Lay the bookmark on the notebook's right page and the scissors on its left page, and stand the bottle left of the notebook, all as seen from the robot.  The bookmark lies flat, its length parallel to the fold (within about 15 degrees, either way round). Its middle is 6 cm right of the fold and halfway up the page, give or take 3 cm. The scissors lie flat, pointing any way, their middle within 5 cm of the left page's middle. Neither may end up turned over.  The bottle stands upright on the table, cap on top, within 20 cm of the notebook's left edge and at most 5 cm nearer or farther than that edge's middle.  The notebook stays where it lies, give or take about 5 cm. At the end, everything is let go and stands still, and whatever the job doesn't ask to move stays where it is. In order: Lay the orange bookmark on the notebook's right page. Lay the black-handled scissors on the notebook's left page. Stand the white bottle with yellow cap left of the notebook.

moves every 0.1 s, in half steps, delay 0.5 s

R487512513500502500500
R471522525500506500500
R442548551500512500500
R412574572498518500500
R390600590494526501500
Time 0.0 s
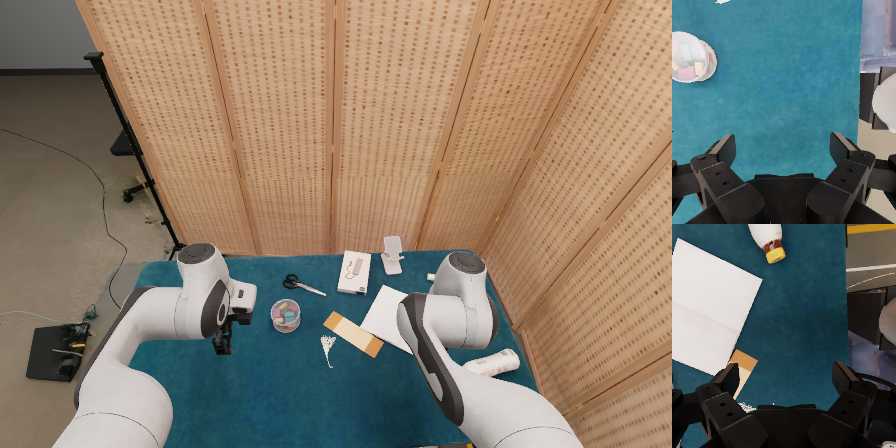C546 R566717353499600498496498400085e563630236 L439717354502600498502498400085e437631238

R378616601492530502500
R377624605490534502500
R378624611491536504500
R380628611491538504500
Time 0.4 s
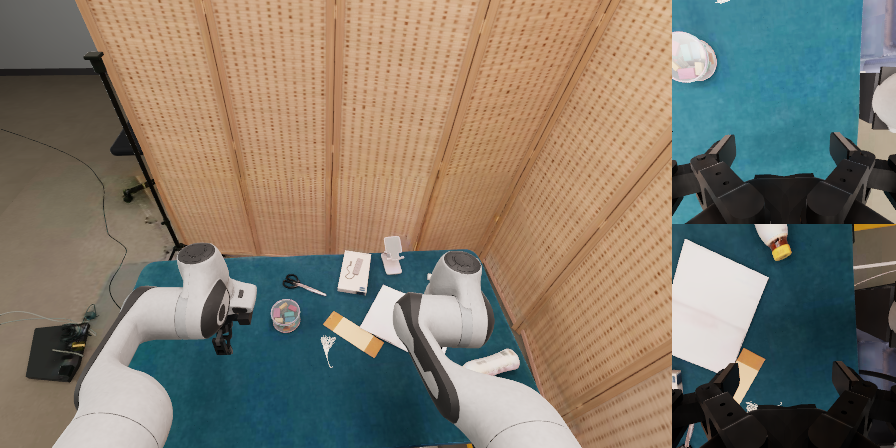C546 R562719358500600502492502400085e562628241 L439717354502600498502498400085e437631238

R384632608493540506500
R391638602495538503500
R398646598494536501500
R410650587494532499495
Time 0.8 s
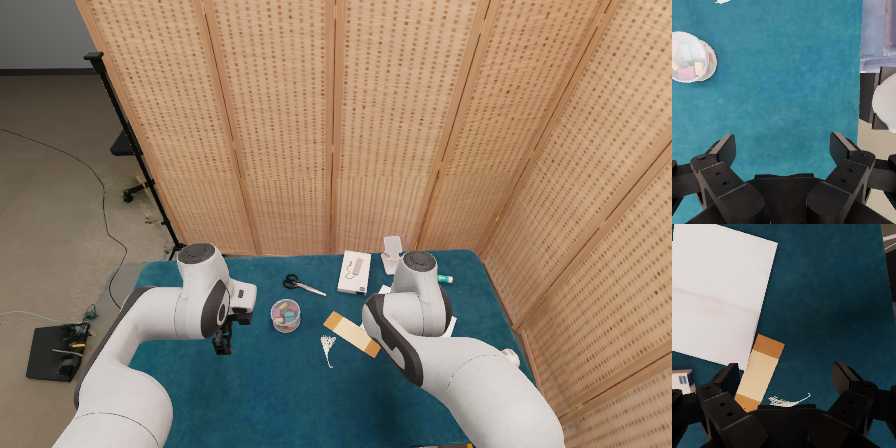C546 R547733369501600503478503402085e560624259 L439717354502600498502498400085e437631238

R420654579496528499495
R441644561496522499495
R458632547498516499500
R479602532498510499500
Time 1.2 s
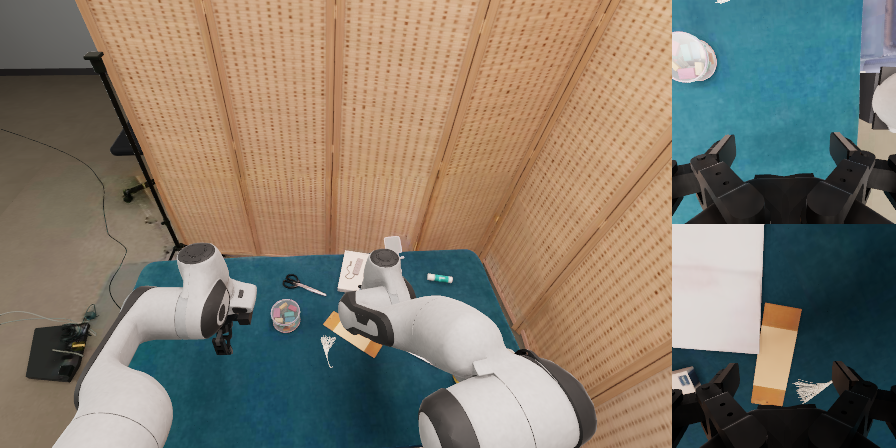C546 R531750384500600502459502409085e557624286 L439717354502600498502498400085e437631238

R489578523
R495546515
R498524511
R498510509
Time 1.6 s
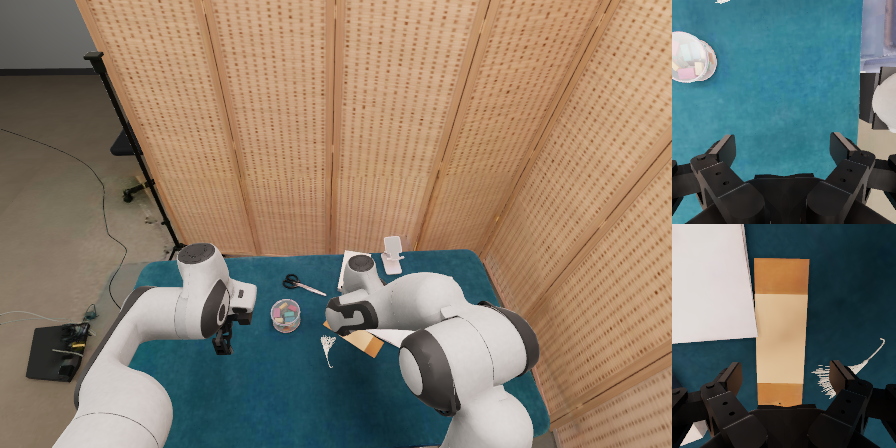C546 R519773394499600500445500416080e555634311 L439717354502600498502498400085e437631238

R497506507
R499508504
R499508502
R500510502
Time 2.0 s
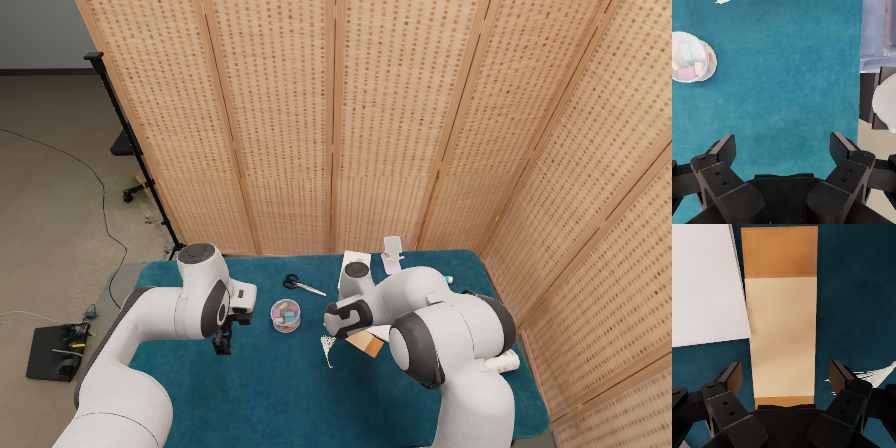C546 R518782396498600499444498417080e553639320 L439717354502600498502498400085e437631238

R500510502
R500510502
R500510502
R500510502
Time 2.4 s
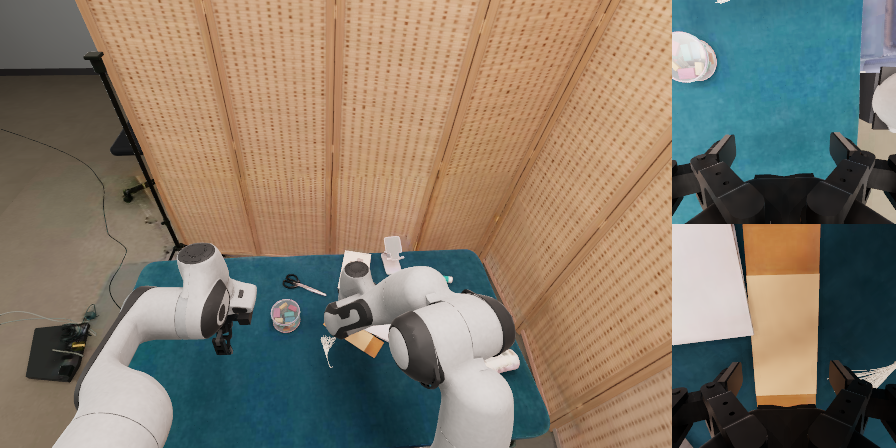C546 R518782396498600500443499418080e553639320 L439717354502600498502498400085e437631238

R499508502
R498508500
R499506502
R499506502
R499506504
R499504504
R499504502
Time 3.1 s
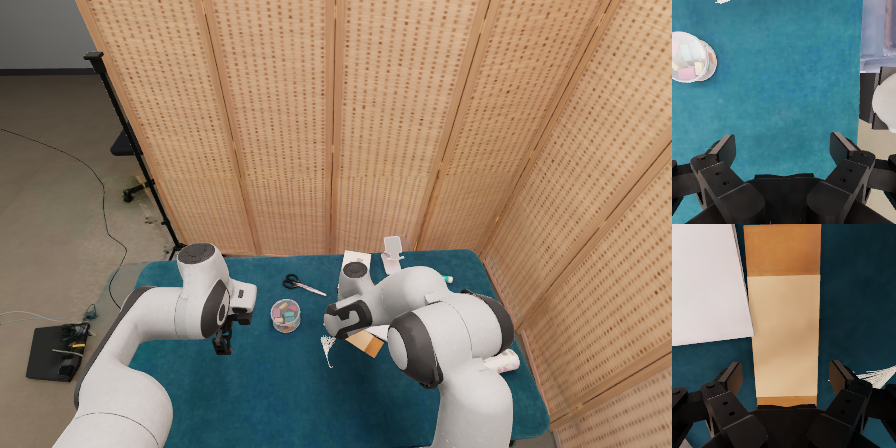C546 R518782396500600500443500418080e553640320 L439717354502600498502498400085e437631238

R500504502
R500504502
R500504502
R500504502
R499504502
R499504502
R499504502
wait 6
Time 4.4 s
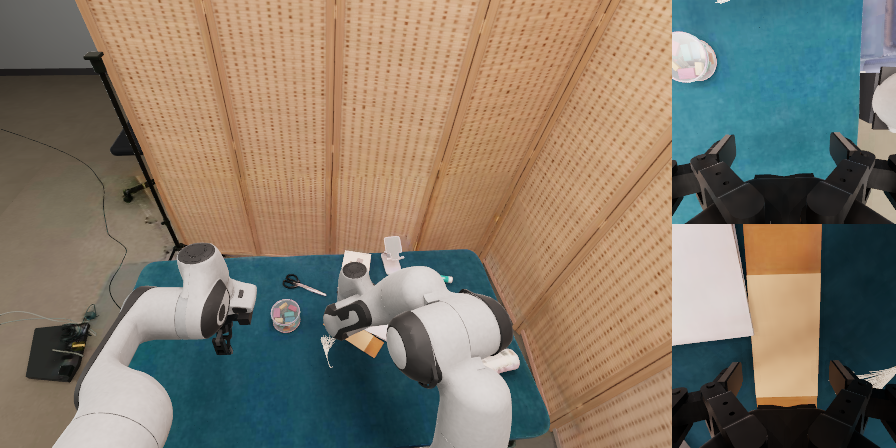C546 R518783397500600500443500417080e553640321 L439717354502600498502498400085e437631238

R499508502
R495516505
R495520505
R495526505
R497528505
R499528502
R499524502
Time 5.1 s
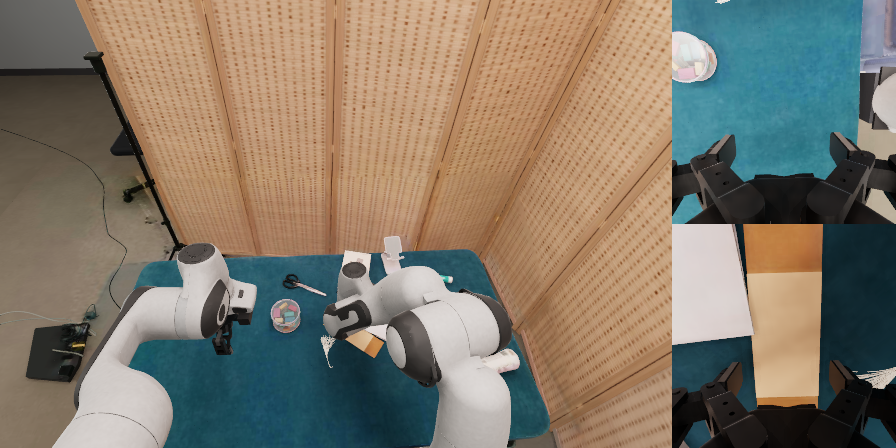C546 R517783397500600500443500418080e552641321 L439717354502600498502498400085e437631238

R499518502
R497514503
R497512503502498501491
R497512503502498501491
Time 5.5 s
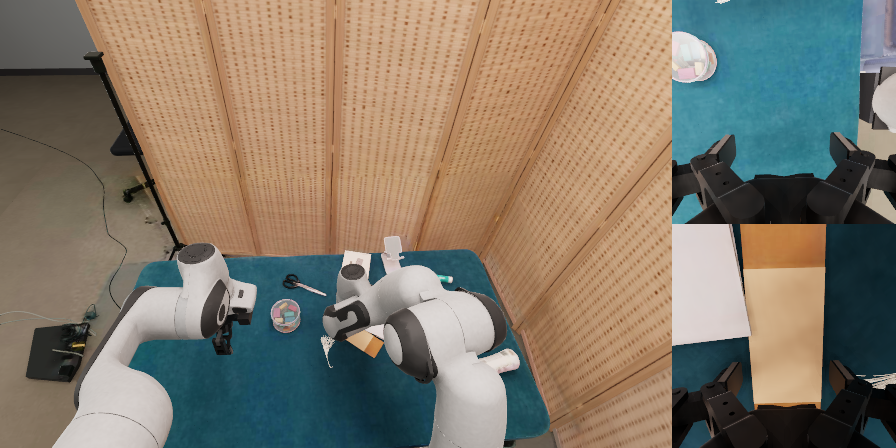C546 R517787397500600499444500417080e552642323 L439717354502600498502498400085e437631238

R497510503500498502491
R498508499
R498510499
R498510499
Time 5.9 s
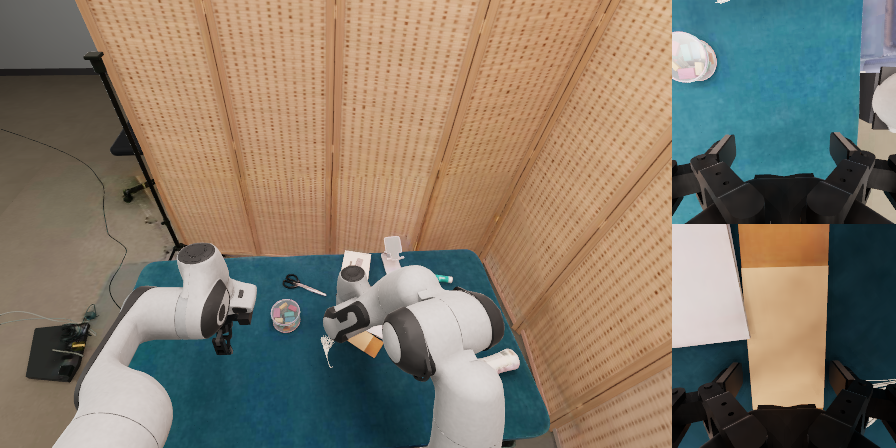C546 R517788397500600499444500417080e551643324 L439717354502600498502498400085e437631238

R498510499500498502481
R498512499500498502481
R498510499500498502482
R499508494500498502488
R499508494500498502488
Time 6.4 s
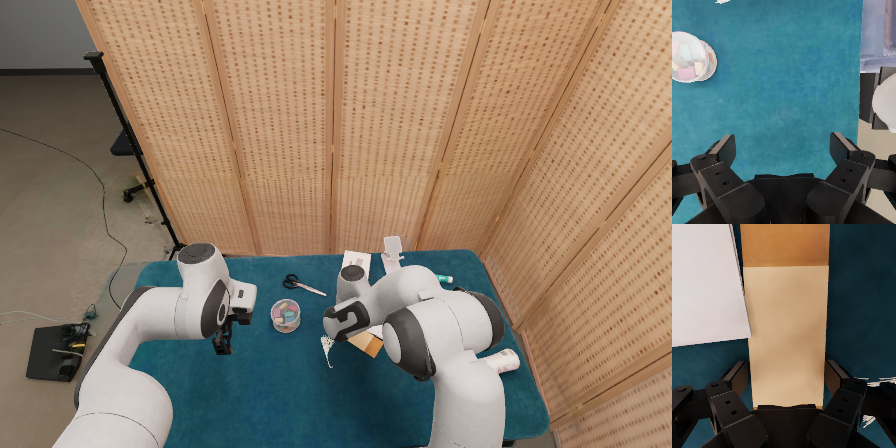C546 R517788397501600500444500417071e551643324 L439717354502600498502498400085e437631238

R499506494500498502488
R499508494
R499510494
R500500500500500500490
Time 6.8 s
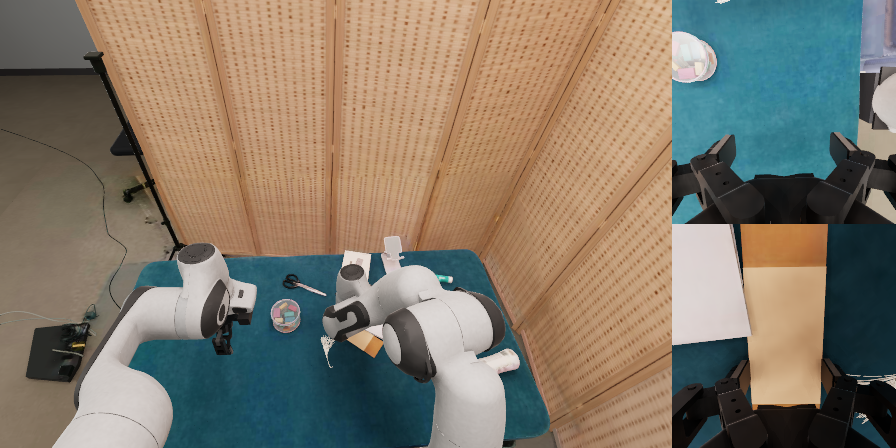C546 R517787397501600500444500417064e552643324 L439717354502600498502498400085e437631238

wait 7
R498496499489500507490
R495492497480500513490
R487486491470500521490
R483482488465498527490
R474480484466498529490
R463478482468498528490
R454476480475498524490
R447472478481498523490
R451462477486498520490
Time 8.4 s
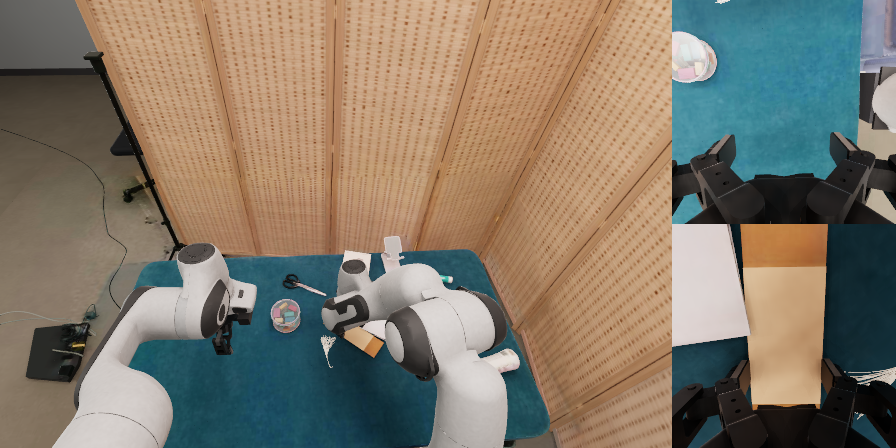C546 R517786397498600492443492418064e553643324 L439717354502600498502498400085e437631238

R458454477488498517490
R472452484491496514490
R485450487495496512490
R491456490496498511490
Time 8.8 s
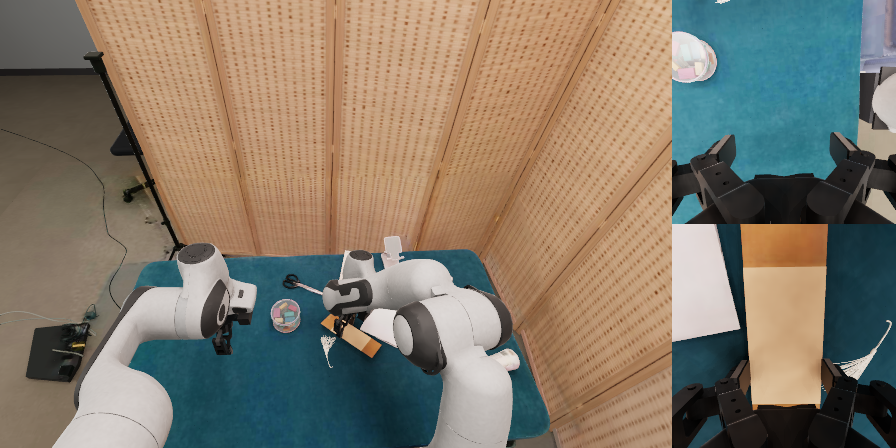C546 R513783394489597477444474421064e557645327 L439717354502600498502498400085e437631238

R495464487496498511490
R497470486496498511490
R497476486496498511490
R497478486496496511490
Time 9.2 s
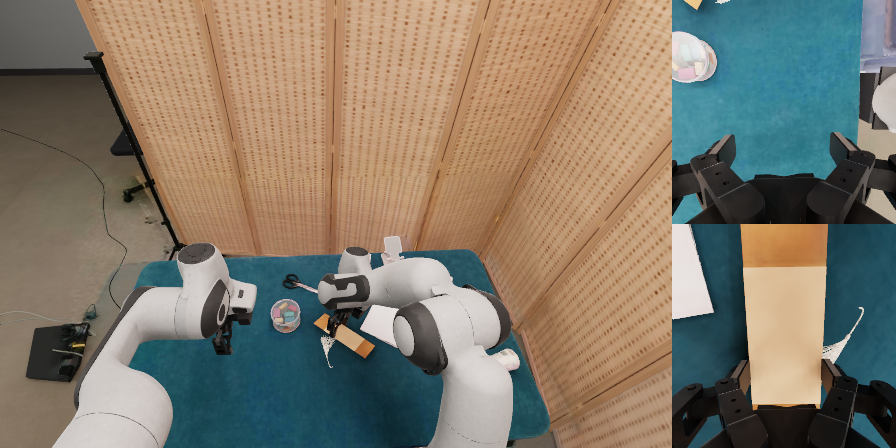C546 R508780393486595473445470422064e557645327 L439717354502600498502498400085e437631238

R494478485496496511490
R494478485498496511490
R492478485498498511490
R493478487498498511490
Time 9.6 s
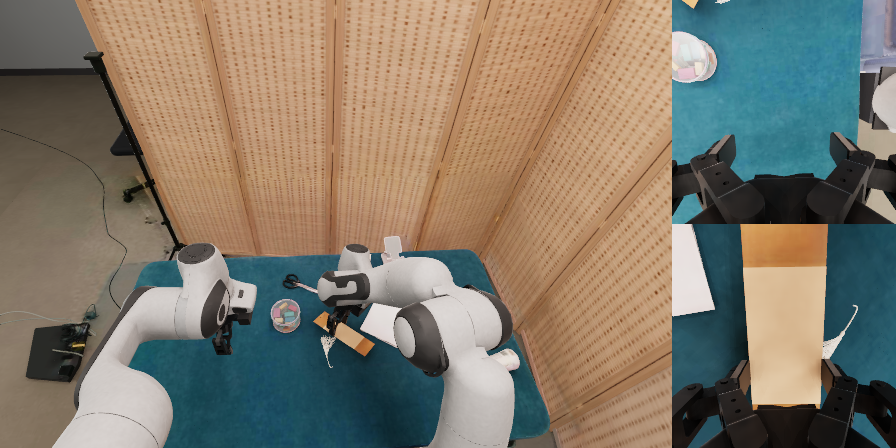C546 R508778393486595473444470423064e557644326 L439717354502600498502498400085e437631238

R495478487498498511490
R495478487498498511490
R495478487498498511490
R495478487498498511490
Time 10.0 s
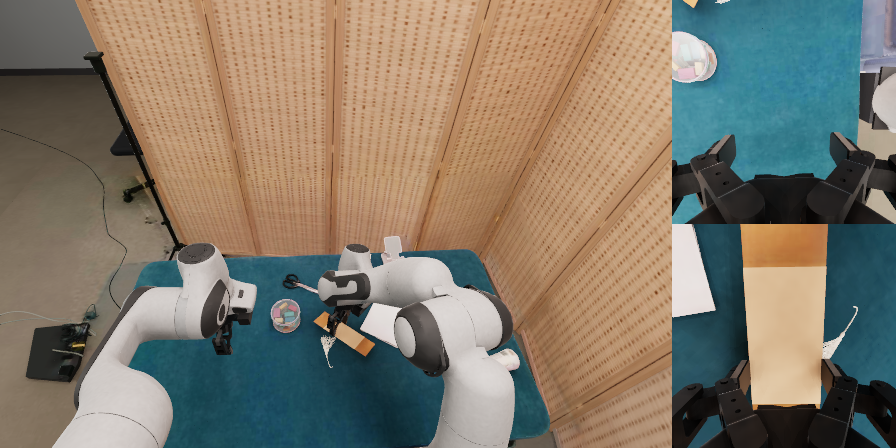C546 R508778393486595473445469423064e557644326 L439717354502600498502498400085e437631238

R495478487498498511490
R499480486497498507490
R503484487
R503492487
R501498487
R499500488
R499500488
R500500490
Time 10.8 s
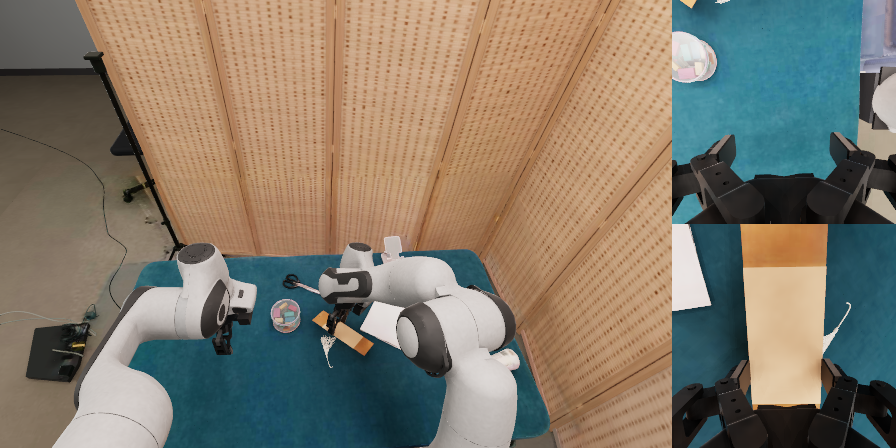C546 R507776393482594472446467423064e558643325 L439717354502600498502498400085e437631238

R502500489
R502500491
R502500491
R503500493
R501500494
R522498497502506500490 L509506519
R543496500501512498490 L515514536500502500500
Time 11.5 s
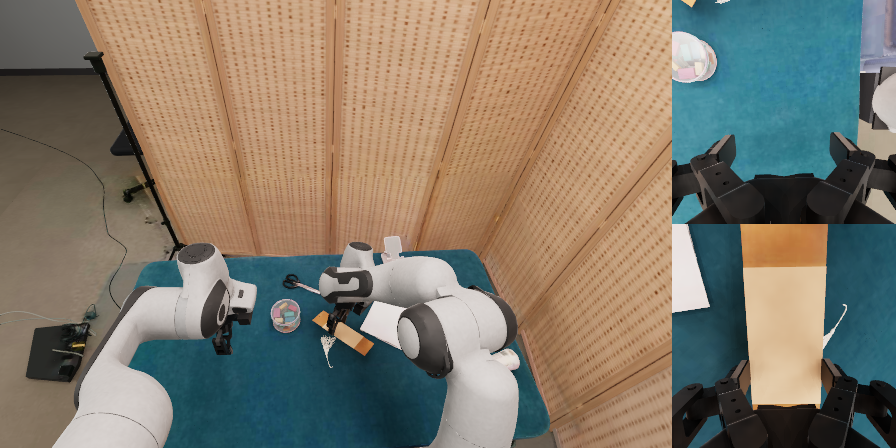C546 R507775392482594471446466423064e558643325 L439717354502600498502498400085e437631238

R581494505503530493490 L532528573500506500495
R614494512505544486490 L548544606498510500495
R637494515506562482490 L563558637496516501491
R643492513508572480490 L574570657492518500500
R638492508507576478490 L579578668491520498491
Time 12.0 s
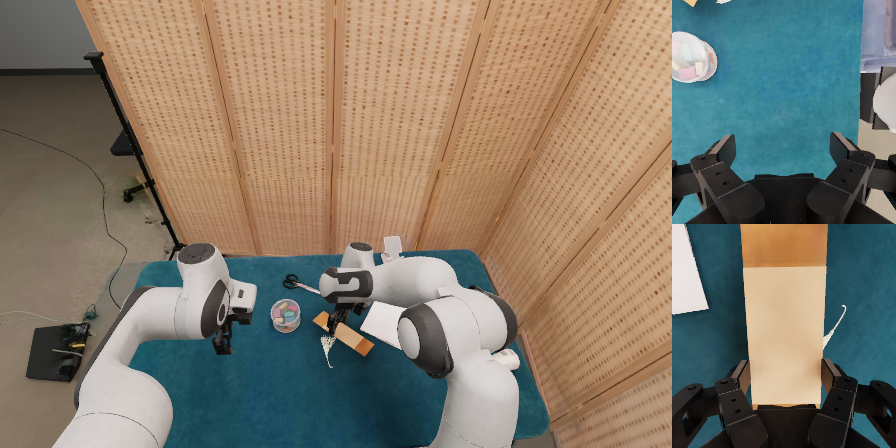C546 R509775392481594471445466424064e559642324 L439717355502600499502499400085e437630240

R629490508507578478490 L580582672491520498495
R623490508507580478490 L578584673493522497489
R619490509507582478490 L575582669493524497494
R620492511507582478490 L572584666496524499489
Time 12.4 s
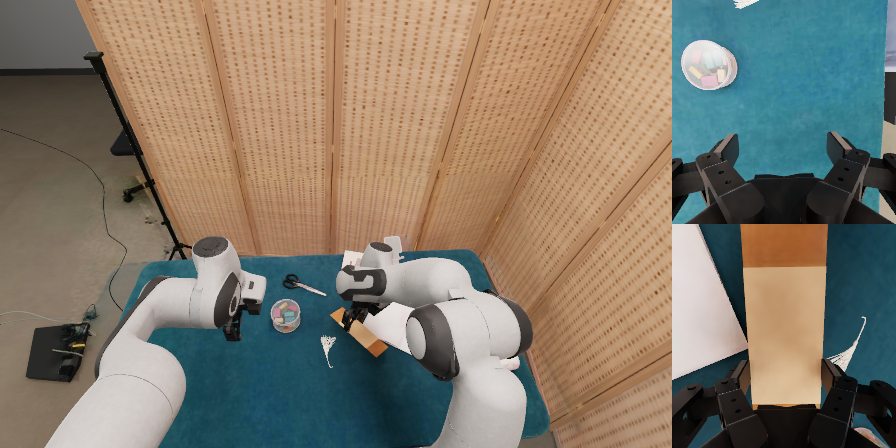C546 R527774395481595477426470439064e562639320 L445722370501600503495503400076e438626254

R622492512507580478490 L570584664496526499494
R626492513507578476490 L567592661498526500489
R631492514505576476490 L563598660499526502494
R627500515505570476490 L559610654499524504490
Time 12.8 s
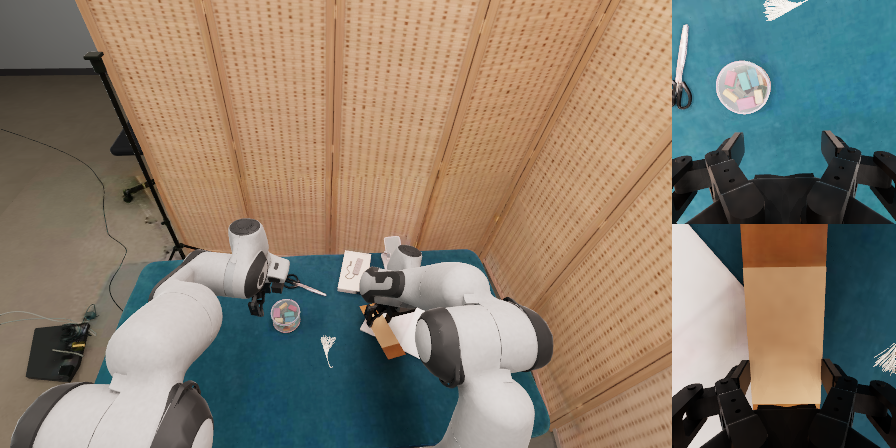C546 R545773397483598486408480468064e565636316 L454731390500600501487501401067e440623280

R623508516505562476490 L556618649499524504495
R604530514503550479490 L550626634501522504492
R588550516504542483490 L543630619501520504500
R559570515503526487490 L532622591501516504500
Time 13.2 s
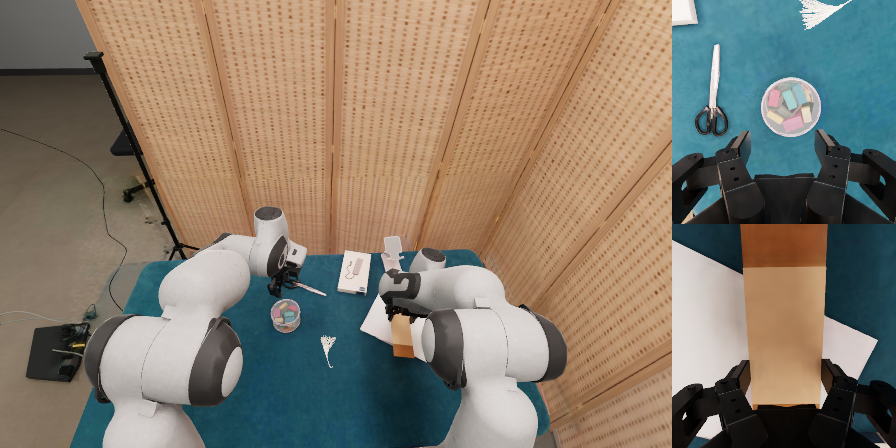C546 R567772399489599494401490513064e567634313 L465744414502600500474500403053e444631308

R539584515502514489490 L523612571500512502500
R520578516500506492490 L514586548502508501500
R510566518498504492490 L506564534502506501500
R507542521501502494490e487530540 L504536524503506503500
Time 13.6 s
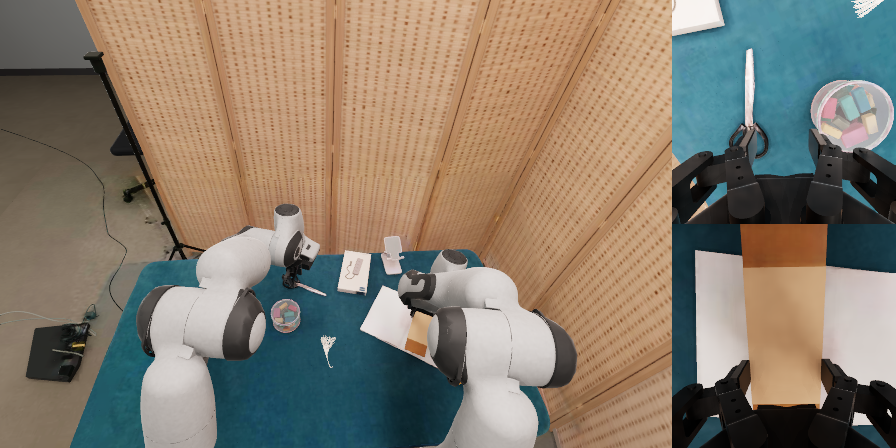C546 R585772400495600499409496541064e570635314 L472761432501600499465500406045e447644328

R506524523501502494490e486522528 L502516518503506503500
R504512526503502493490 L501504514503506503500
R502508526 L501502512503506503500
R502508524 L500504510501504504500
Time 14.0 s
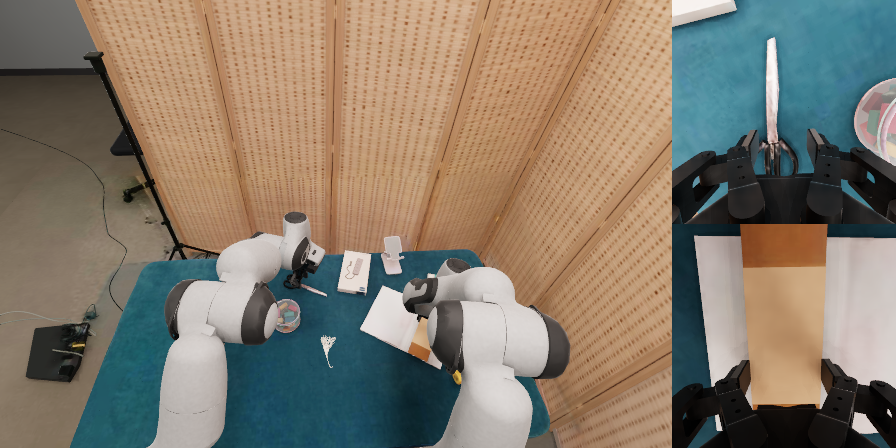C546 R589782399497600499411498545064e571638319 L475776439501600499463500407045e449655338

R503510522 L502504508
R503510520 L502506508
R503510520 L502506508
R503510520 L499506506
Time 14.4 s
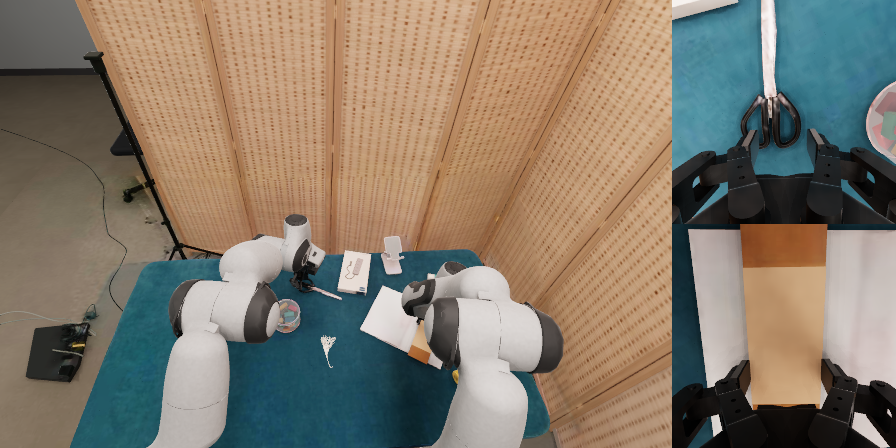C546 R590784399498600498411499545064e570640321 L475778440501600499462500407045e449657339

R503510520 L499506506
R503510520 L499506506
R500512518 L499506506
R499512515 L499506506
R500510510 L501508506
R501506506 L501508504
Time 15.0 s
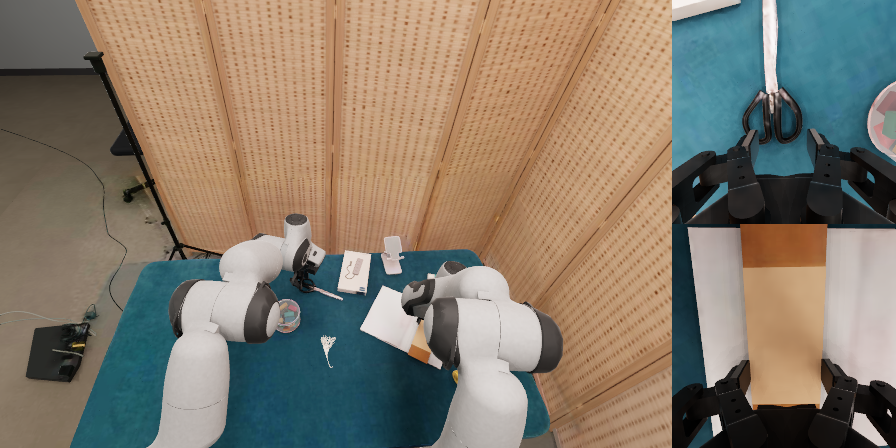C546 R590784400499600499411499545064e570640321 L475777440501600500462500407045e449657339

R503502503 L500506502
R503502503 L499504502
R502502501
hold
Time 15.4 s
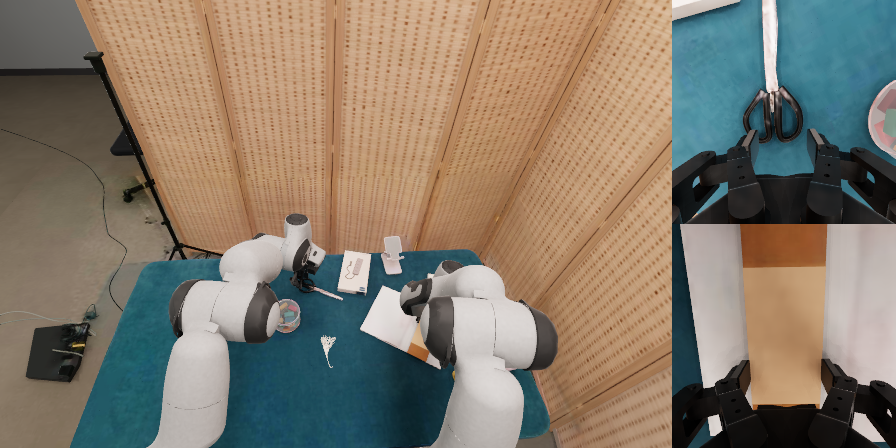C546 R590785402500600499411500546064e569641322 L475777441500600500461500408045e450657340

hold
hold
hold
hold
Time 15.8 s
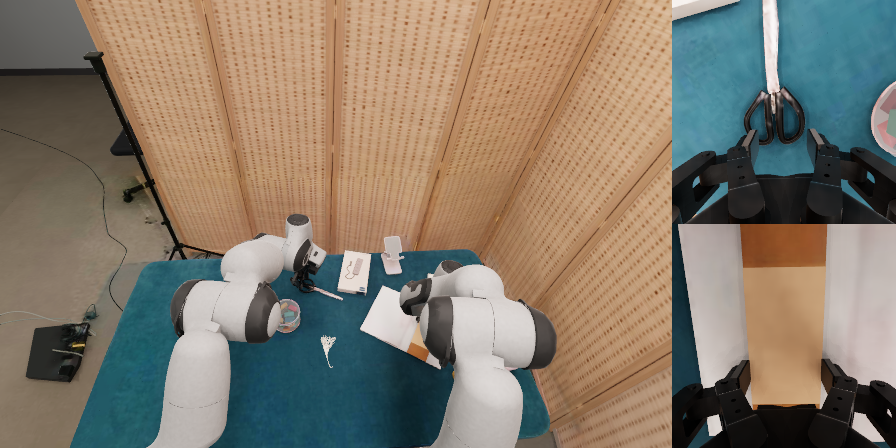C546 R590785402500600499411501546064e569641323 L476778441500600500461500408045e450658340

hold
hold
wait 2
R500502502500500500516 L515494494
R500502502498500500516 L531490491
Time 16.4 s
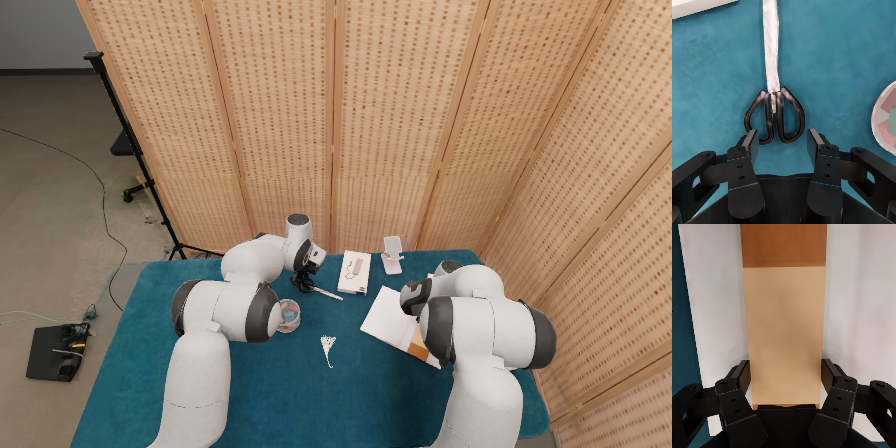C546 R590785402500600499411501546064e569641323 L475778441500600500461499408045e450658340

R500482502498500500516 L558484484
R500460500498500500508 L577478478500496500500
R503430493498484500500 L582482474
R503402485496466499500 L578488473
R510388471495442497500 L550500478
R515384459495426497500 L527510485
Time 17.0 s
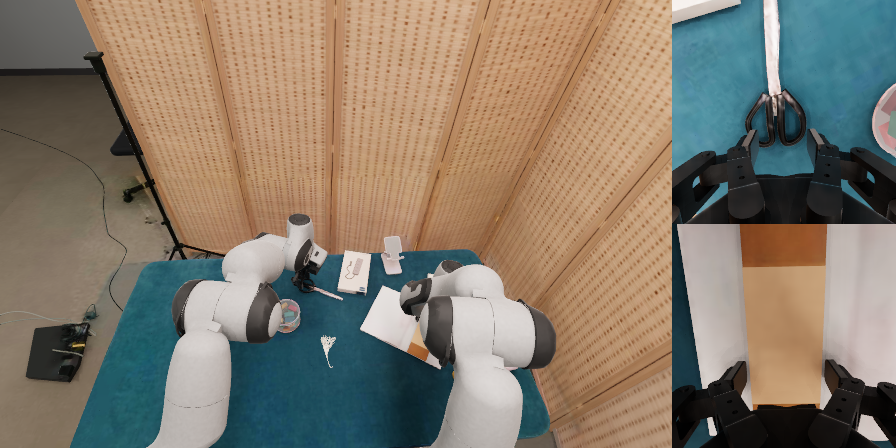C546 R590785402500600499411501547076e569641323 L477778441500600500460499408045e451658340

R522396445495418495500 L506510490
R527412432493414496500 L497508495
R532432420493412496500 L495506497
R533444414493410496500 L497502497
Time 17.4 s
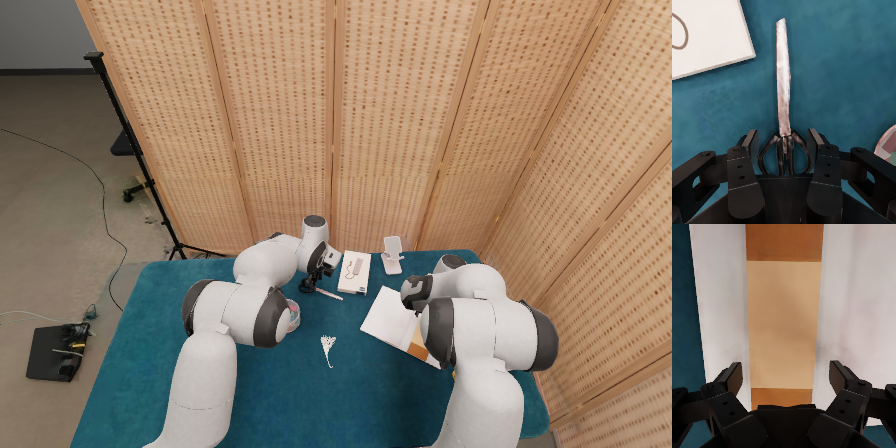C546 R590777404501600499407501537079e569638319 L491777438500600500460500408045e455658339

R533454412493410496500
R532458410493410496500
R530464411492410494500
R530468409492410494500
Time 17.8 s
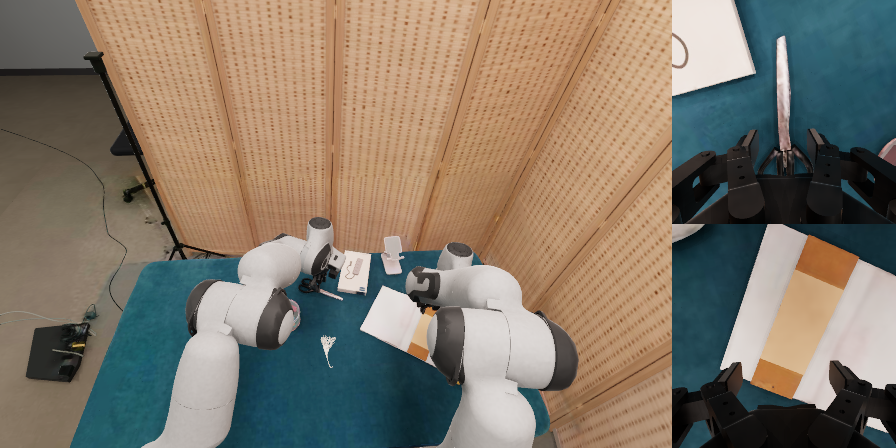C546 R593766402503600498400503503079e569633311 L492778437499600499461499408045e457659339

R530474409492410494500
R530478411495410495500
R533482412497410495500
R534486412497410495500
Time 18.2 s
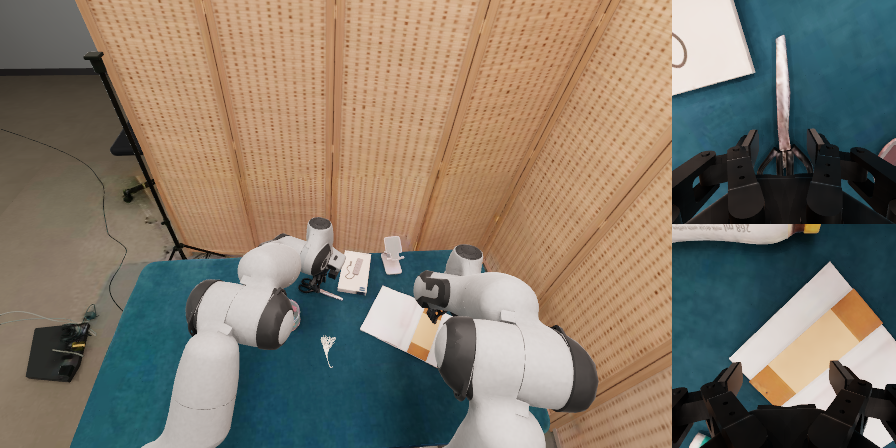C546 R599760394507600498411505455079e570629303 L492778437499600499461499408045e457659339

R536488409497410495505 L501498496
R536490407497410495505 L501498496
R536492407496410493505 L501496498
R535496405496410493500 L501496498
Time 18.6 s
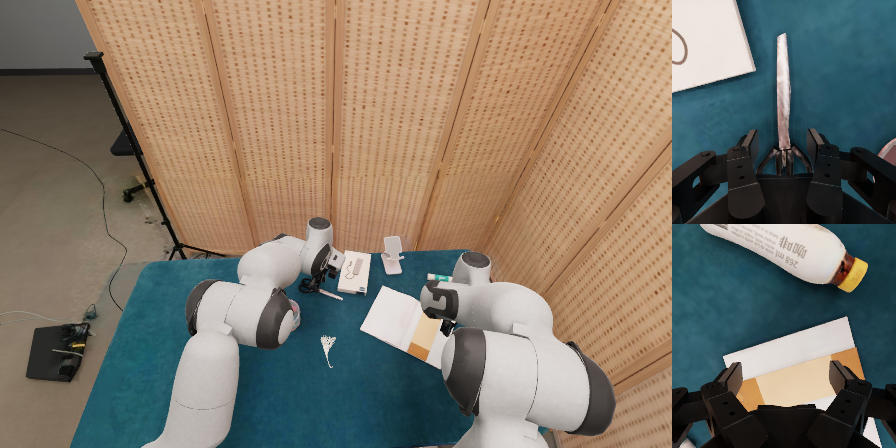C546 R602759386509600497434504425079e570627297 L492778437499600499462499408045e457659339

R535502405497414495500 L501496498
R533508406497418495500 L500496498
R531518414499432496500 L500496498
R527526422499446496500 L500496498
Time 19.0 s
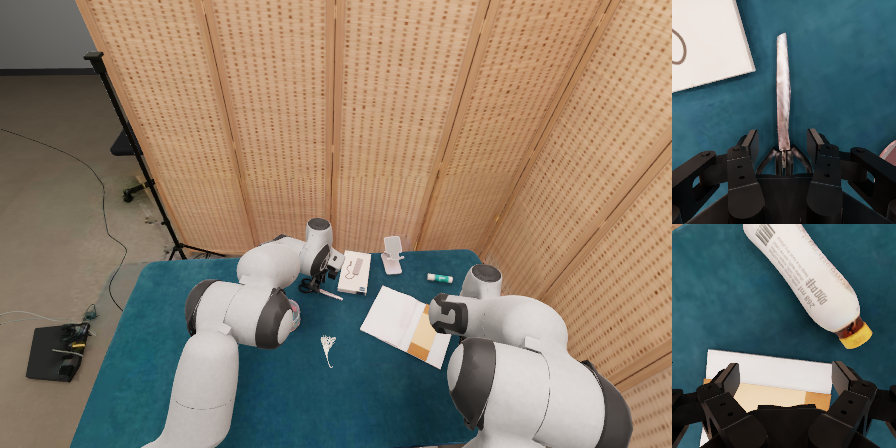C546 R608759378511599500471503404084e571625291 L492779437500600500462499408045e456659339

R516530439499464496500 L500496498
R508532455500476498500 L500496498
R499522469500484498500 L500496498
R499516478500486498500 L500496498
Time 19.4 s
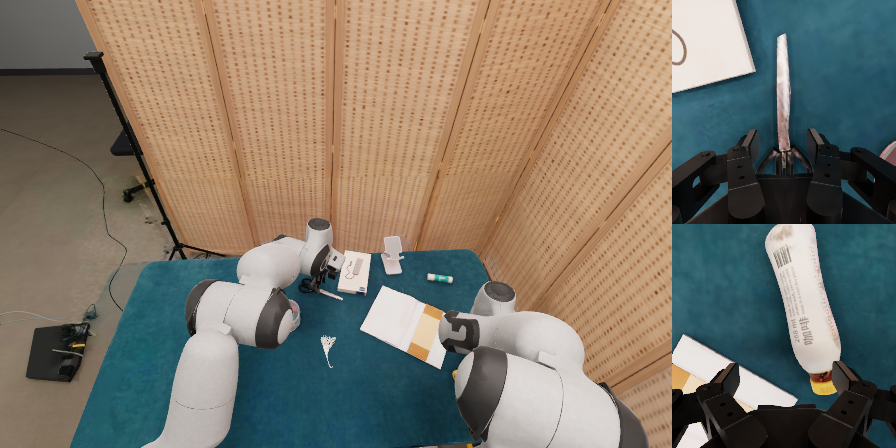C546 R616762367513599503515501401084e572624286 L492779437500600500462499408045e456659339

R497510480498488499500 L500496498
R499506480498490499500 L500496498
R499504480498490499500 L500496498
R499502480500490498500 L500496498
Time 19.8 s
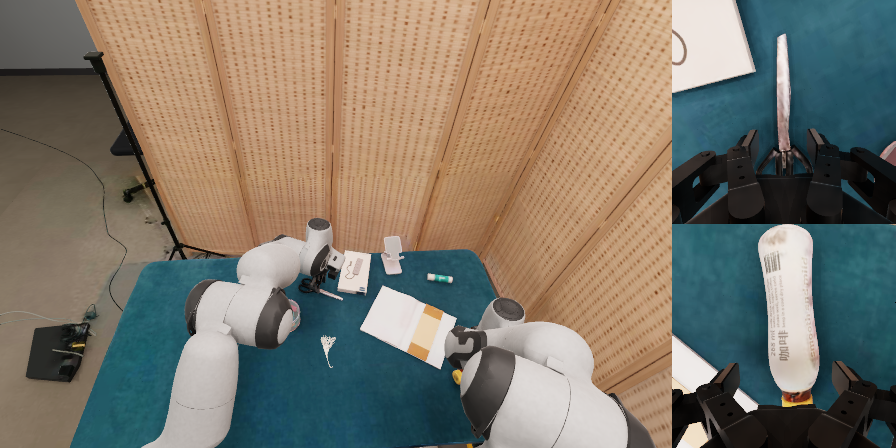C546 R618765361513599505526501403084e573624285 L492779437500600500462499408045e456659339

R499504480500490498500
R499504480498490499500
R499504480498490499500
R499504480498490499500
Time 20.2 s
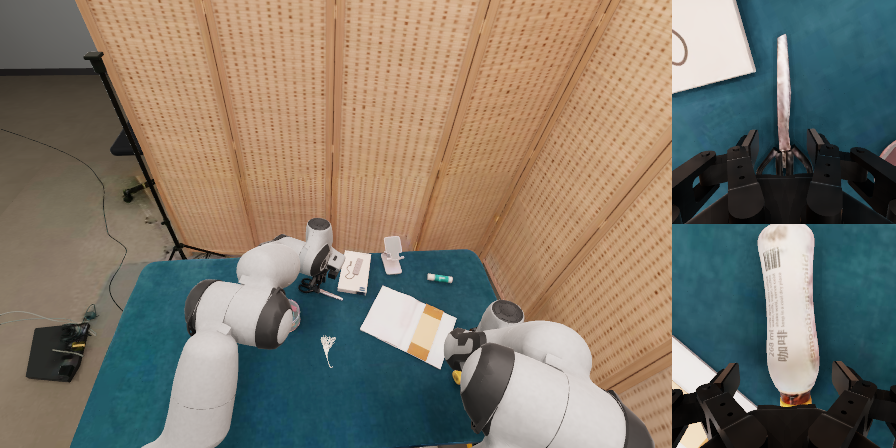C546 R618766361513599505527501404084e573624286 L492778437500600500462500408045e456659339

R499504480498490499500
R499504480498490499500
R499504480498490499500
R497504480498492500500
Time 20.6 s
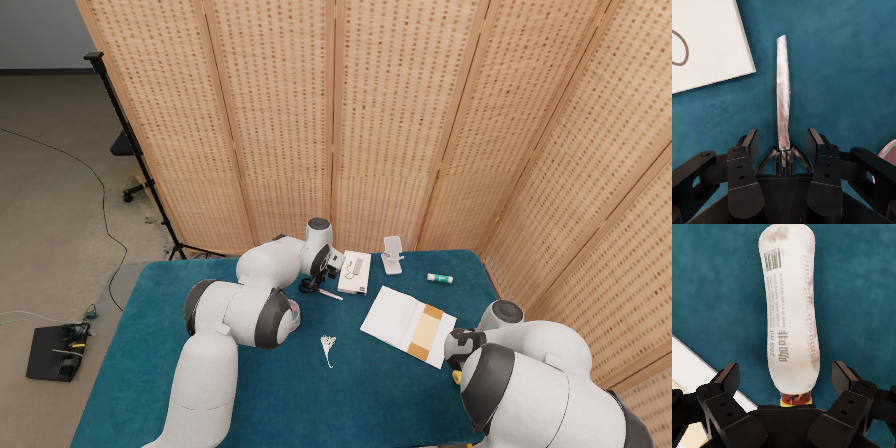C546 R618766362513599505527501404084e573624286 L492778437500600500462500408045e456658339

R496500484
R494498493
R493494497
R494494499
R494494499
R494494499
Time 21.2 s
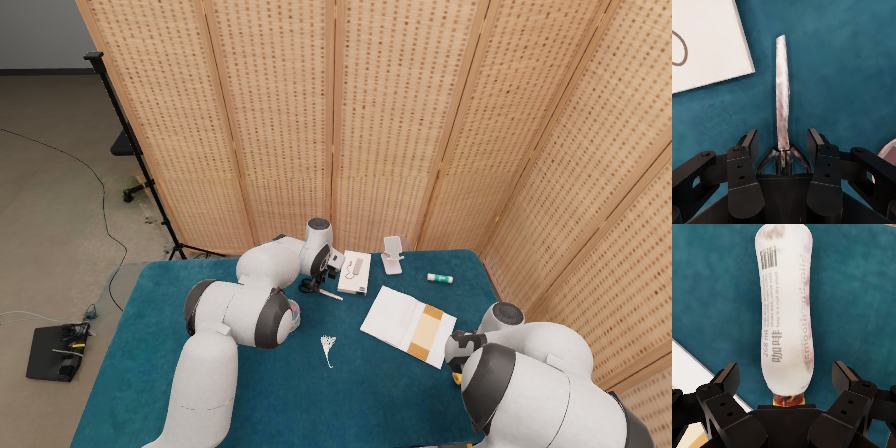C546 R619767359514599504530500405084e573624286 L492778437500600500462500408045e456658339

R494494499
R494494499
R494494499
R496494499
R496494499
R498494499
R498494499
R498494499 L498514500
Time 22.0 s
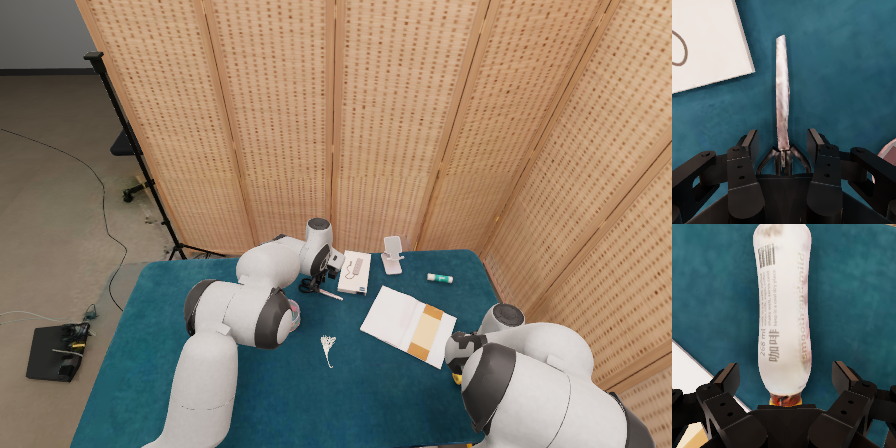C546 R619767359514599504531500405084e573624286 L492778437500600500462500408045e456658339

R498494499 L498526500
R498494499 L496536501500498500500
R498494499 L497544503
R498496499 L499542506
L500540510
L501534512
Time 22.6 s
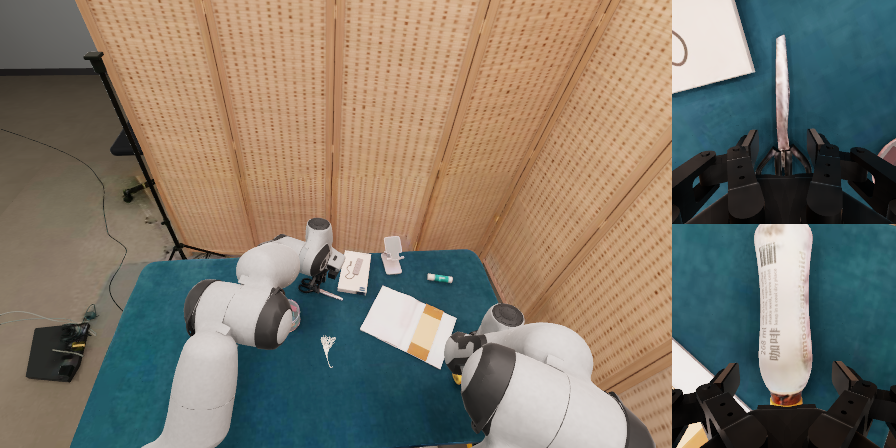C546 R618767359514599504531500405084e573624285 L492778437500600499462499408045e456659339

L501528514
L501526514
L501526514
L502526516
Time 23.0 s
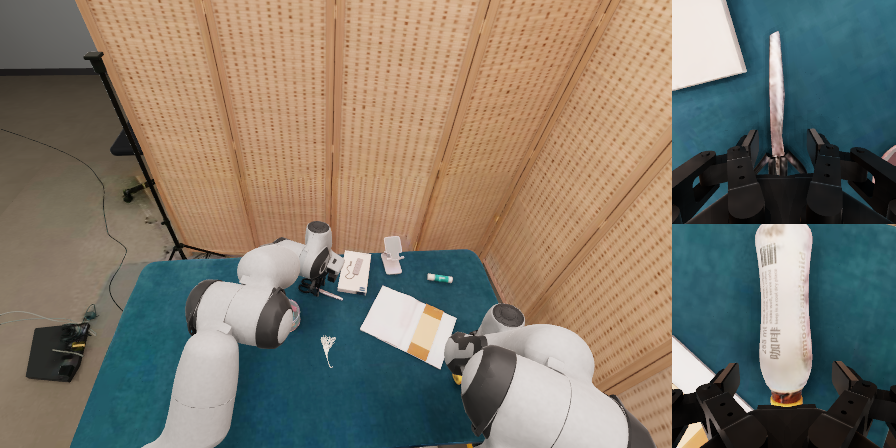C546 R618767359514599505531501405084e573624285 L491783435500600498462498407045e456660340

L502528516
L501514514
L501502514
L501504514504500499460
